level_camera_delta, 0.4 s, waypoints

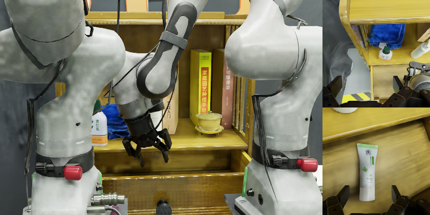R -20 430 1172, 32 93 16, 92 -27 -27, 75. L -275 25 1143, -4 87 48, 100 2 4, 88. Camera 416, 0 22 98, 100 0 0

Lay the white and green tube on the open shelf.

R510571515500502503499
